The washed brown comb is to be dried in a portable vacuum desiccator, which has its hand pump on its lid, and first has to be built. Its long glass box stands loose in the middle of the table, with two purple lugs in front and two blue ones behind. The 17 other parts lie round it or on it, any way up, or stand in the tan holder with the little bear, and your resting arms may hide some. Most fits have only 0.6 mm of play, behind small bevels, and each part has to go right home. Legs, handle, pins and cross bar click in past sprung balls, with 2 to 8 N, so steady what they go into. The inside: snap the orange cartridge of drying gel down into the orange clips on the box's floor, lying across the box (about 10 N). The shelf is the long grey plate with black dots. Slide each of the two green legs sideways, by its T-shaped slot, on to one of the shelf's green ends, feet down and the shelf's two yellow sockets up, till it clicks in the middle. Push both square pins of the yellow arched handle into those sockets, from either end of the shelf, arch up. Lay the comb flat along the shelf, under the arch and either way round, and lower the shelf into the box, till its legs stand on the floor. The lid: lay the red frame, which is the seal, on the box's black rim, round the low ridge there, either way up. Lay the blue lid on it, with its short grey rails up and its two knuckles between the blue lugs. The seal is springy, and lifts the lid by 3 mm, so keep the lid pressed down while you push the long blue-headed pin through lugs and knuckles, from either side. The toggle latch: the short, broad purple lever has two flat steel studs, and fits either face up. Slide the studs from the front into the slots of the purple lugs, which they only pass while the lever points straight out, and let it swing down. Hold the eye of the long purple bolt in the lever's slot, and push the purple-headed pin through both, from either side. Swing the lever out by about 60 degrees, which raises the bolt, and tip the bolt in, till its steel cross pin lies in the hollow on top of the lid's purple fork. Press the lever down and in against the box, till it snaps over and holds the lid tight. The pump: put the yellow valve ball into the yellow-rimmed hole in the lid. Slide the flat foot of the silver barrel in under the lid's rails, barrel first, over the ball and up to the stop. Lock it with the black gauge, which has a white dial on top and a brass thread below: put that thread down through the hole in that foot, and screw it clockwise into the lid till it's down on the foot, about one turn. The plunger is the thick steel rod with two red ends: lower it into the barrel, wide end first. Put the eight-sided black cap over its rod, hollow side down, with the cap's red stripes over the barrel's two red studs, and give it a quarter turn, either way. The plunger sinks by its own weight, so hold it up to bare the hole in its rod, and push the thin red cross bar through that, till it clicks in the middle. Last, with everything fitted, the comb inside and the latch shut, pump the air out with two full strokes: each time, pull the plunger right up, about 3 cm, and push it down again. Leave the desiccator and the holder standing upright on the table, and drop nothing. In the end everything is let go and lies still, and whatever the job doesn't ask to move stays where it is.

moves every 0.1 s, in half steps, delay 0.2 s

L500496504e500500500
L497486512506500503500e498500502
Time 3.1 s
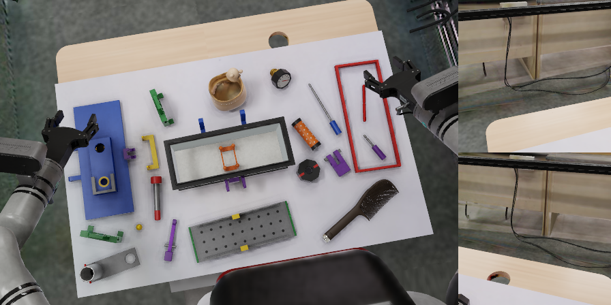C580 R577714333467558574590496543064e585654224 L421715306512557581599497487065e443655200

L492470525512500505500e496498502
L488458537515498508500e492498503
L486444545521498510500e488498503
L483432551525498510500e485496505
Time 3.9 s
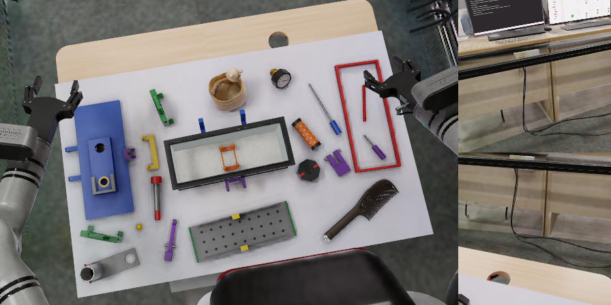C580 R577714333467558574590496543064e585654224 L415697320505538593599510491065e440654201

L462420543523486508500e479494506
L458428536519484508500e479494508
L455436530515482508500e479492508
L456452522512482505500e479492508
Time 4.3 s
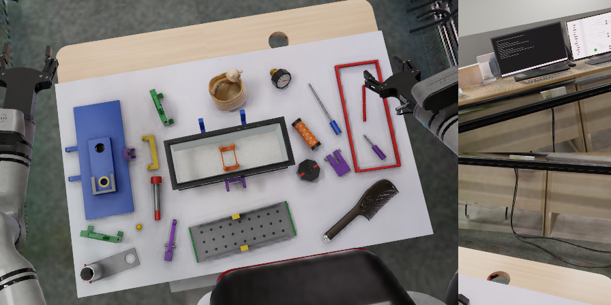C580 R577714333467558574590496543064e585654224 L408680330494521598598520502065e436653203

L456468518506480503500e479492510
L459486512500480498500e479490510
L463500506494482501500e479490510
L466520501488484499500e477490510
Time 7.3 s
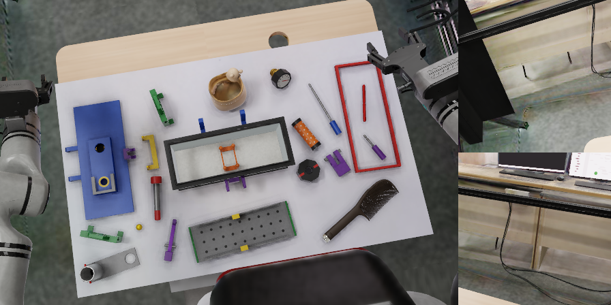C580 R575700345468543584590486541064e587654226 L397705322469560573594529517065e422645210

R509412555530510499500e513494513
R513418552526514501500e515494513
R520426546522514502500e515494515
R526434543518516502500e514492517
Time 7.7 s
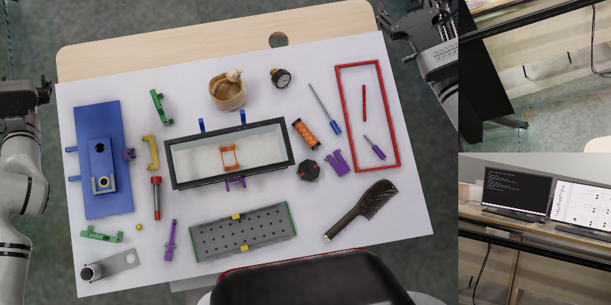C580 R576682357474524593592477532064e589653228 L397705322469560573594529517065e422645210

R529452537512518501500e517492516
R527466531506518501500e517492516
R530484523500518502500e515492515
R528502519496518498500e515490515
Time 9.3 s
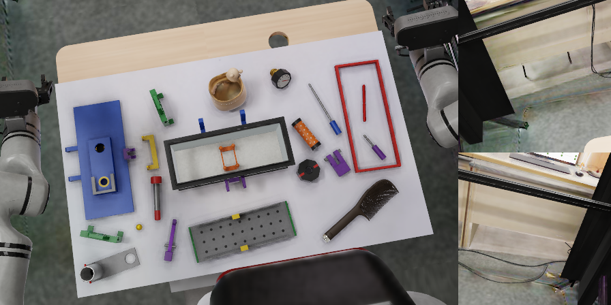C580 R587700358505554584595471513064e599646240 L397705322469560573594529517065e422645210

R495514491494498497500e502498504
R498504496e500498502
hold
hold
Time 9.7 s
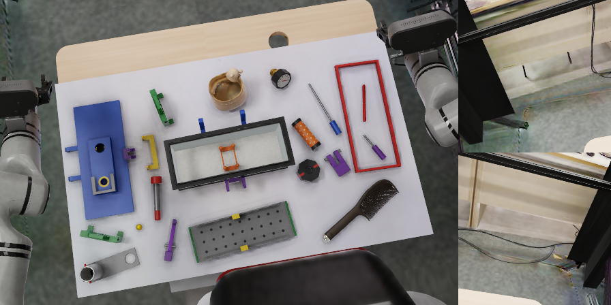C580 R585705355504560580594471516064e600645240 L397705322469560573594529517065e422645210

hold
hold
R478520460486494497473
R454538419474490496473
R445546402470488495483
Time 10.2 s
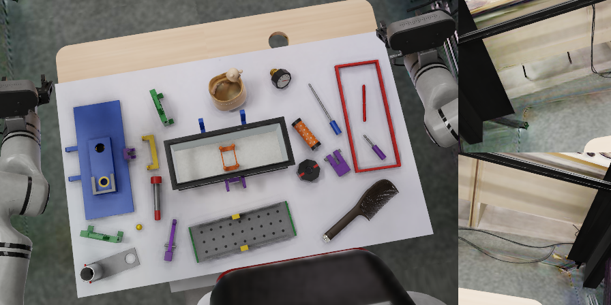C580 R584705354504561579594471518059e600645240 L397705322469560573594529517065e422645210

R449546401471488493500
R447546400471488493500
R443546402471488493500
R441546402470486495500
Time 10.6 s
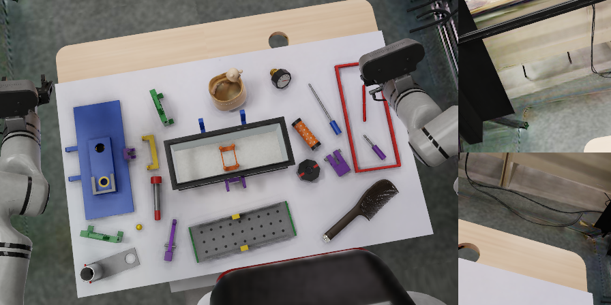C580 R573714334501576565590471533038e602645237 L397705322469560573594529517065e422645210

R439544402472486495500
R439544404472486495500
R437544403470486495500
R437542403471486493500
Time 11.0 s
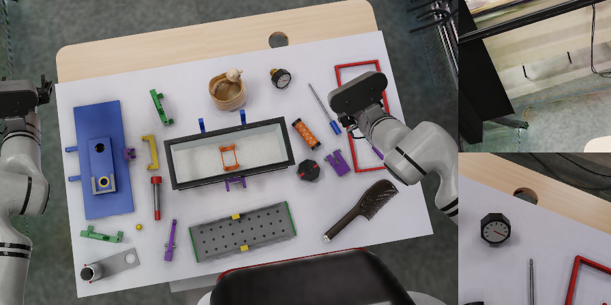C580 R562724313500588547585475547038e598647237 L397705322469560573594529517065e422645210

R437542403471486493500
R459524444484492498500
R483504486
hold
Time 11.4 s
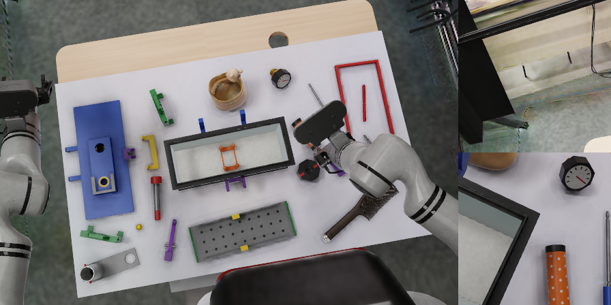C580 R551733294500596529579482559038e592650238 L397705322469560573594529517065e422645210

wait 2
R480510520
R466518537504500502500
R456514540506496505500
R471520527e485492533
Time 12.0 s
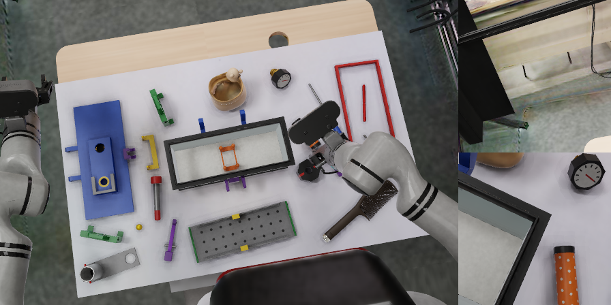C580 R548735296500596529579482559038e589650240 L397705322469560573594529517065e422645210

R482522522e491490531
R490520519
R492516515
R489508505
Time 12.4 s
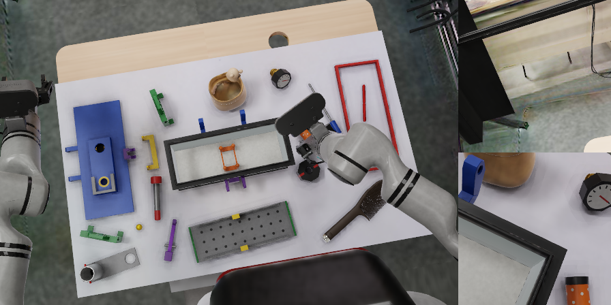C580 R543739301499595530578482559038e586650245 L397705322469560573594529517065e422645210

R494506503e505492515
R495510506e506490519
R501510510
R499510506
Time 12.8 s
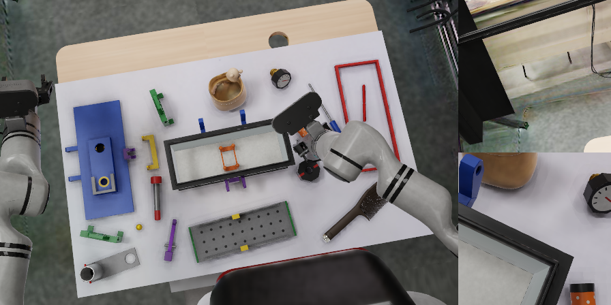C580 R542741302498595530579483559038e584649247 L397705322469560573594529517065e422645210

R498508502
R496508502
R496504504502500502493e505492515
R496502502502500502493e506490517
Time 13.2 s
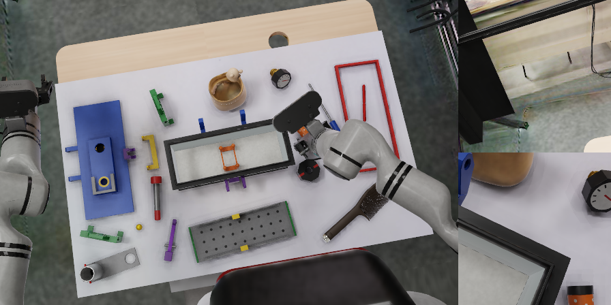C580 R543743304499595530579482559038e584648249 L397705322469560573594529517065e422645210

R501500506500498500465
R500500504500498498469
R498500502500500500478
R498500500500500500478
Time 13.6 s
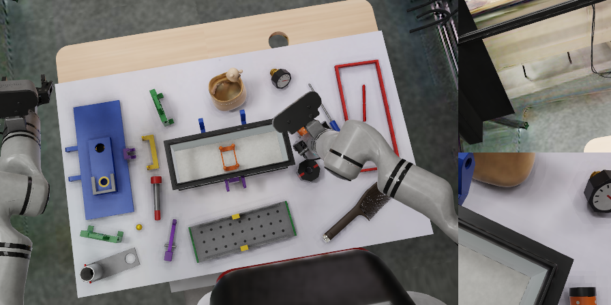C580 R542744304498595531579483559024e585647251 L397705322469560573594529517065e422645210

R498500500500500500478
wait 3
R498468500
R498438500
R500404504
R504382502
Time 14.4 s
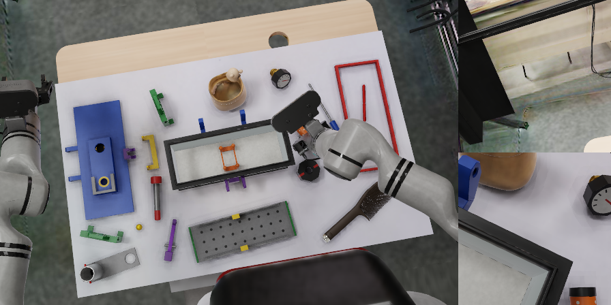C580 R542740303498595530578483560024e586646252 L397705322469560573594529517065e422645210

R465396493497510510490
R429422481492522519490
R393458466487526527490
R377486462487528531490
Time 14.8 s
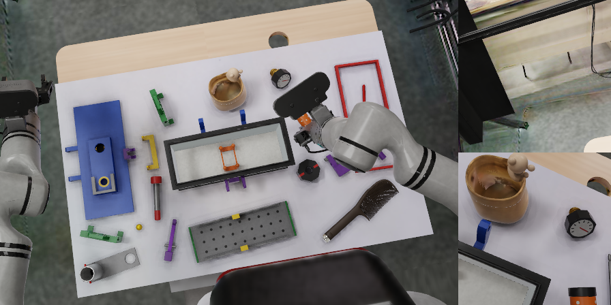C580 R537719302496596529583487554024e588644255 L397705322469560573594529517065e422645210

R372500457485530531490
R371500459487532533490e444508499
R383520463489526529490e460506496
R402542470490520523490
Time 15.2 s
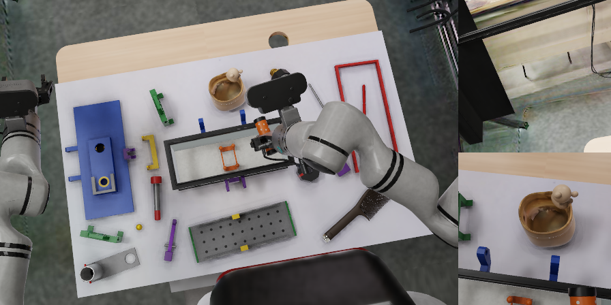C580 R513716295481595523594511532024e576647254 L397705322469560573594529517065e422645210

R447528483493512513490
R481506490
hold
hold
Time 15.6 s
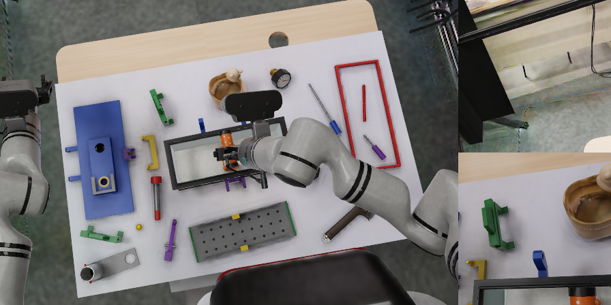C580 R497721290471593520595526520024e569649252 L397705322469560573594529517065e422645210

R500520500
R500540498
R502528496
R502524498e512488523
R498528500e511484529
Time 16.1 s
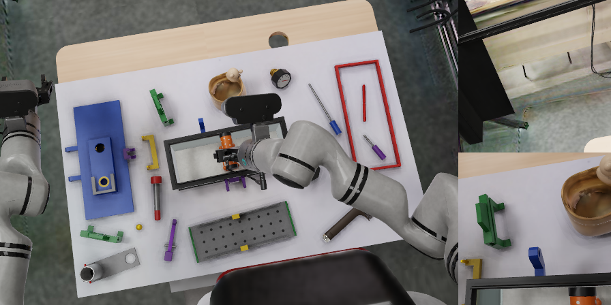C580 R497725290471593520595526519024e569649251 L397705322469560573594529517065e422645210

R505526507
R502514504
R500512500
R498514500e504486522
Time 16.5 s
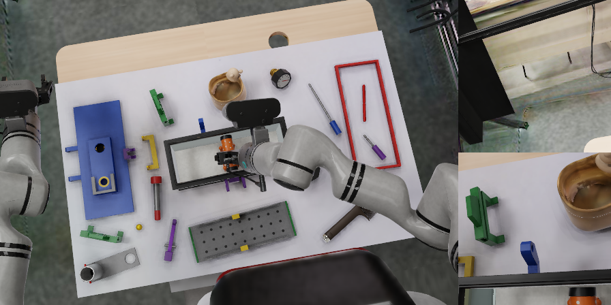C580 R498731290471593520595526519024e571647254 L397705322469560573594529517065e422645210

R500516498e505482527
R501510508
R502510504
R500510500
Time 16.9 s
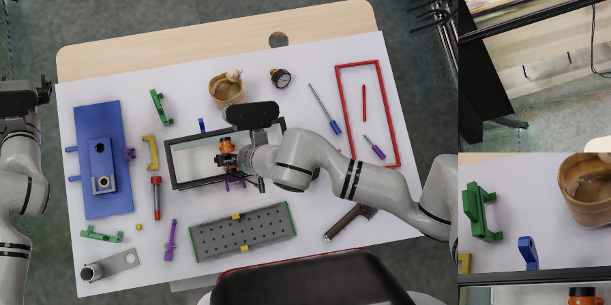C580 R497733289470593520595526519024e571646257 L397705322469560573594529517065e422645210

R498512498502498500490e500490516
R500508498e502486520
R501500506
R502498504
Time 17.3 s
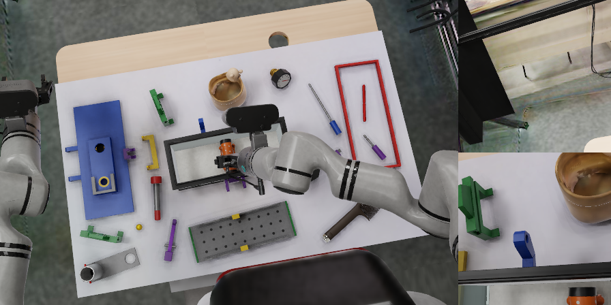C580 R497736289470593520595526519024e571645258 L397705322469560573594529517065e422645210

hold
hold
R500506502
R500512502498500500490
R500512500
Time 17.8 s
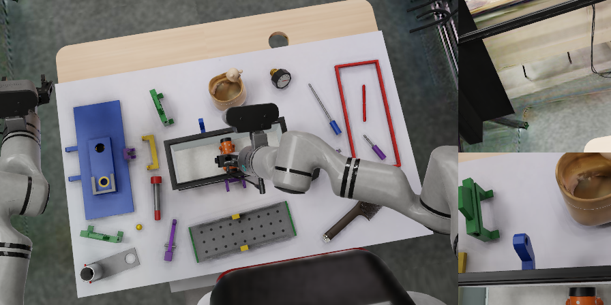C580 R497736289470593521595526520024e571644259 L397705322469560573594529517065e422645210

R498508498
R500510500e496488516
R500512498e494486518
R502510502
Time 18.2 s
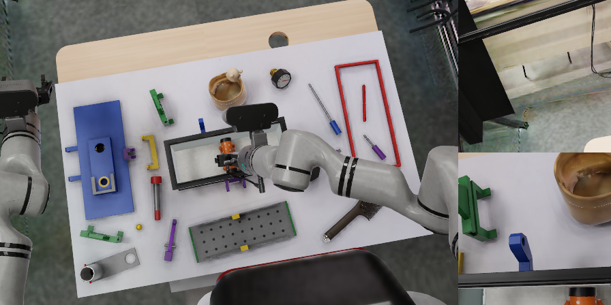C580 R497738289470593520595526520024e570644260 L397705322469560573594529517065e422645210

R502510502
R502510500
R500508498
R500508498e495492512
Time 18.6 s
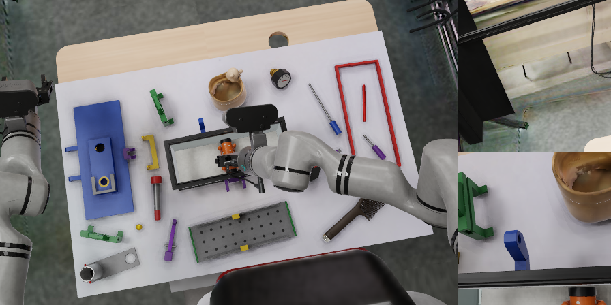C580 R497740290470593520595526520024e569642262 L397705322469560573594529517065e422645210

R500508498e495488514
hold
R500502504
hold
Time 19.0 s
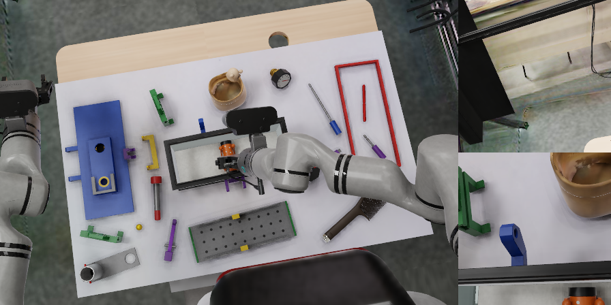C580 R498742289471594519595526520024e568641263 L397705322469560573594529517065e422645210

hold
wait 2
R500500500500500500514 L525508450489482473500
R500500500500500500506 L550516398477464446500
L554524377472458435500
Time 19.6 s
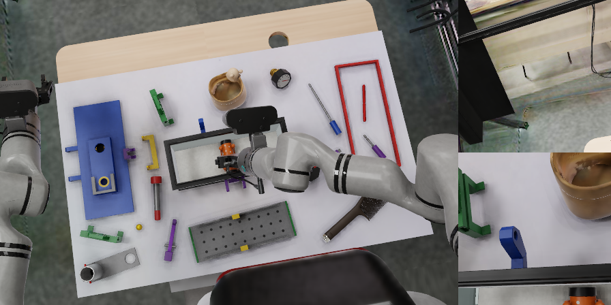C580 R497742289470593520595526519024e568641263 L398705321469562572595525519065e422645209

L552526374470458435500
R509474495 L554522377470456439460
R517448490e536476528 L556520379467454443460
R525440492e541470530 L560520379463452448468
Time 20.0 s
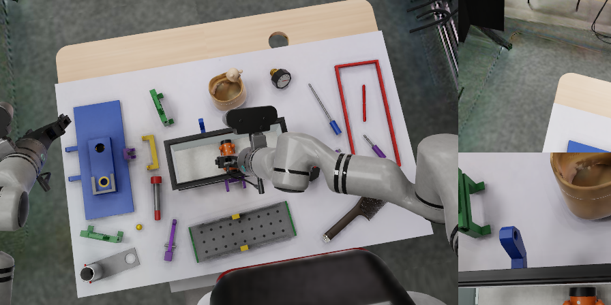C580 R497741289470593519595526520029e569641263 L410709297485585550588488546059e420645204

R527438495 L560520379458450454487
R522426496 L562518379456448460500
R518412498502498498500 L562518381453448463500
R525432468510460505494 L564518382452448461500
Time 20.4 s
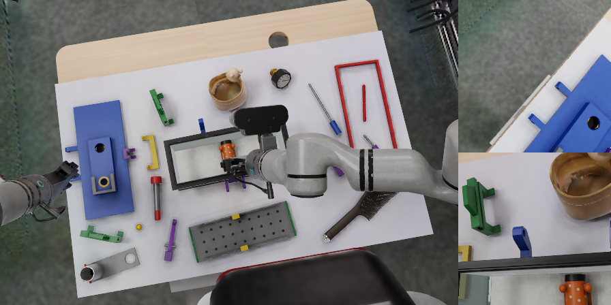C580 R501728286470593519594526519029e577635268 L422713271505597522556479580021e421645202

R536456439517422512494 L564516382452446461500
R553484429519416512500 L539508433474470477500
R549494430521416514500e590458485 L514502481495494493500
R547500426525416516500e581464476
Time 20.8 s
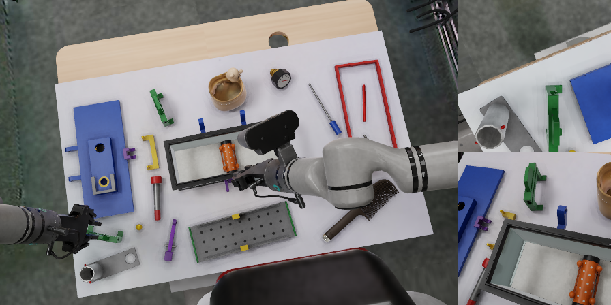C580 R505716275458590513577528557024e590627271 L433717248527596495519499598021e423647202

R544500424524420520500
R544502424528420525500
R541504430533420529500
R534542439532438521500e537532449
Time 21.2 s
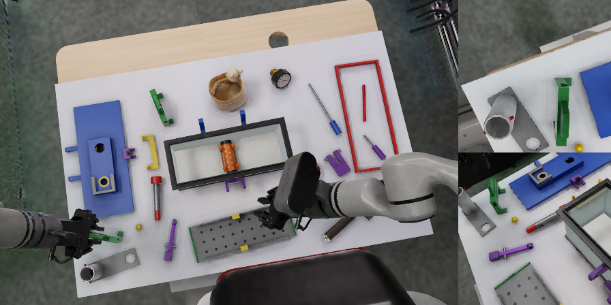C580 R514715258443582496522520596024e604620268 L434717246529596495518500598021e424647201

R520540462515466515500e520534462 Le490494499
R521564454510462517500e533584393 Le488494499
R509596471503476514500
R506634475497484512500e478644349
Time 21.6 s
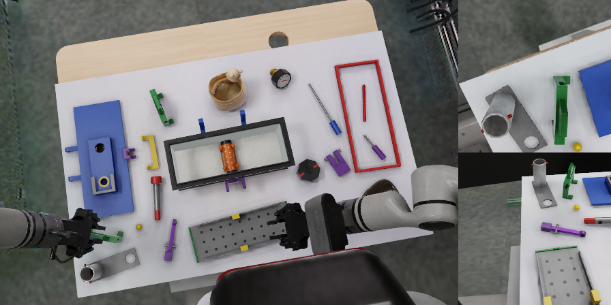C580 R520721249437577488483501598024e609622262 L434717247529596495518500598021e423647201

R493602465490490515500e474622371
R474556457486496521500e475586403
R469518465486504519500e482548442
R482500480491508507500
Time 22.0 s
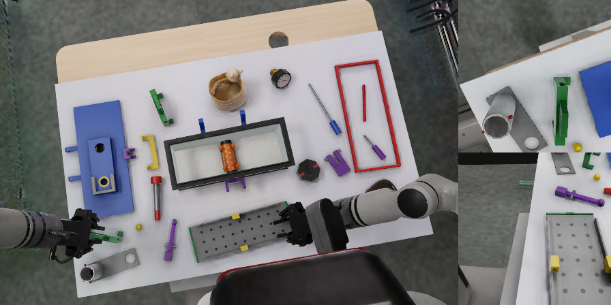C580 R524737249439578485472497596024e609634249 L434717247529596495518500598021e423646201

R496498498
hold
hold
hold
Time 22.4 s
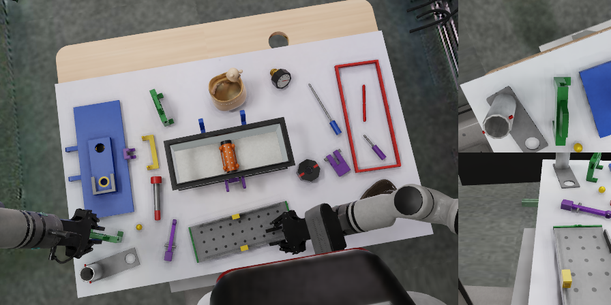C580 R520738246434573483474499597024e607640243 L434717247529596495518500598021e423646201

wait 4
R475496490498500502500 L482524498500500502500
R454492479 L468542499
R444486478501498506500 L464542497500500504500
R461490488501496506500e485514490 L476528498
R471504491e483518484 L490526499500500504500
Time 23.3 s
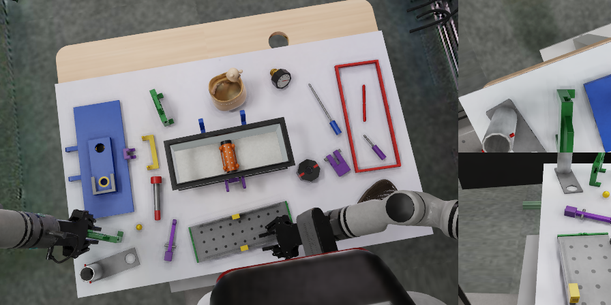C580 R515738243433572482475501597024e605641244 L430722246528596495518500598021e423646200

R475512492 L496528498
R475510490 L502524498
R480508494 L500520498
R482506496 L500516498
